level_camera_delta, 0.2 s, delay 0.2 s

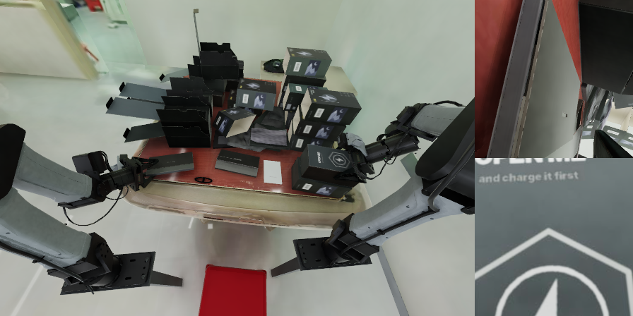R 354 455 337, -58 80 15, 22 -2 97, 98. L -285 531 363, 58 42 70, 16 -90 41, 48. Camera 567, 3 79 62, 100 -4 0

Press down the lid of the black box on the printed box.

R446500511497500501501 L491490513489501527508
